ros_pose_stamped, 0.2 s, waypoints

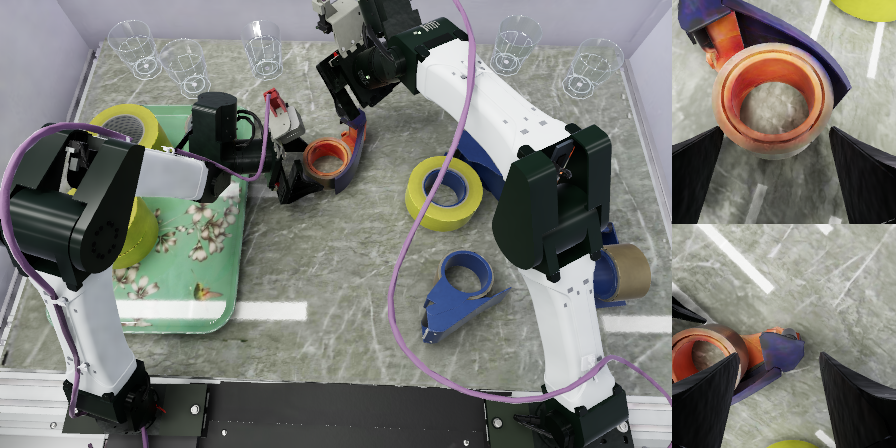R 508 1 110, 45 48 -76, 72 -69 -1, 64. L 415 72 37, 29 -89 -34, -94 -33 4, 86. Camera -1 2 731, 40 3 -92, 3 -100 -2
right_pose: {position: {x: 0.5084, y: 0.0010, z: 0.1101}, orientation: {x: -0.863, y: -0.366, z: -0.319, w: 0.141}}
right_gripper: {position: 0.0642}
left_pose: {position: {x: 0.4151, y: 0.0720, z: 0.0369}, orientation: {x: 0.672, y: -0.466, z: 0.460, w: 0.347}}
left_gripper: {position: 0.0861}

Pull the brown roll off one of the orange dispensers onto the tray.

right_pose: {position: {x: 0.5082, y: 0.0008, z: 0.1080}, orientation: {x: -0.861, y: -0.369, z: -0.318, w: 0.142}}
right_gripper: {position: 0.0648}
left_pose: {position: {x: 0.4208, y: 0.0651, z: 0.0381}, orientation: {x: 0.666, y: -0.467, z: 0.469, w: 0.344}}
left_gripper: {position: 0.0857}
